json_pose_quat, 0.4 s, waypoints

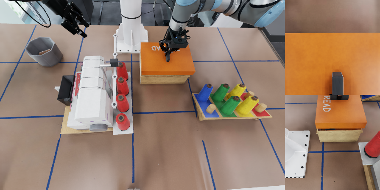R 264 -216 302, 0 49 -87, 100 -2 -1, 70. L 296 211 178, -2 -1 -100, -2 -100 1, 17. Camera 801 6 705, -41 7 -91, 6 100 5
{"right": {"position": [0.264, -0.216, 0.302], "rotation": [0.181, -0.692, -0.676, -0.180], "gripper": 0.070}, "left": {"position": [0.296, 0.211, 0.178], "rotation": [0.006, 1.000, -0.009, -0.008], "gripper": 0.017}}

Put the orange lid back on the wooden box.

{"right": {"rotation": [0.183, -0.692, -0.674, -0.182]}, "left": {"position": [0.294, 0.209, 0.168], "gripper": 0.000}}
